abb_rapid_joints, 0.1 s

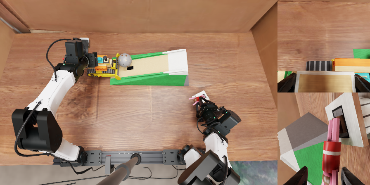R joints -45 68 14 8 -48 64, 266 -343 87, 87 17 -46, -48 8 -87, 35. L joints -6 102 75 -18 -3 -2, 490 216 155, 70 -2 -71, -3 -100 0, 63. Camera 53 -33 850, 33 0 -95, -1 -100 0
T_ROB_R: MoveAbsJ [-45.3,68.5,14.2,8.4,-48.0,64.2], vmax, fine, tool0;
T_ROB_R: g_MoveTo 35.2;
T_ROB_L: MoveAbsJ [-5.6,102.3,74.6,-18.2,-3.2,-2.4], vmax, fine, tool0;
T_ROB_L: g_MoveTo 63.1;

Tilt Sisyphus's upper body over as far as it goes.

T_ROB_R: MoveAbsJ [-43.7,71.7,14.2,11.5,-44.8,67.2], vmax, fine, tool0;
T_ROB_R: g_MoveTo 36.4;
T_ROB_L: MoveAbsJ [-5.9,102.3,74.7,-18.1,-3.4,-2.7], vmax, fine, tool0;
T_ROB_L: g_MoveTo 21.7;
